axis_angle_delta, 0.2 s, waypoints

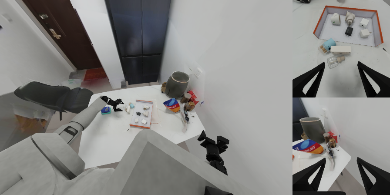R 444 -245 314, 94 -1 -34, 0 -100 2, 89. L 372 527 94, 36 -60 -71, -86 -51 0, 88. Base. Head 31 55. Camera 121 80 909, 50 29 -81, 51 -86 2

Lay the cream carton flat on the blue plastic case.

right position: 0.0 0.0 0.0
left position: 0.4 -0.8 -0.3; rotation: -0.83 -0.20 -0.52 0.7; gripper: 8.9
base: 0.0 0.0 0.0
